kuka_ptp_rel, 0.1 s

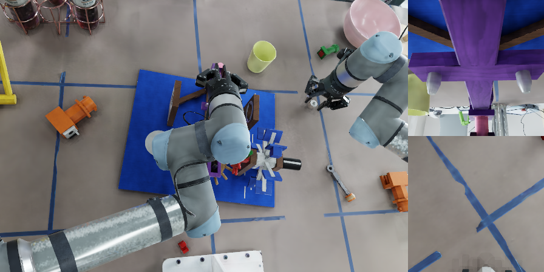R joints 47 -67 83 -72 120 88, 549 -367 27, 1 0 -100, -58 -82 -1, 43. L joints -21 -139 -73 -129 -50 121, 585 -27 146, 86 -14 -50, 16 99 0, 15. Camera 152 199 850, 32 -22 -92, -8 -98 20

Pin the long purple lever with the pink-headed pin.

R: GRIP(43.4)
L: GRIP(0.0)
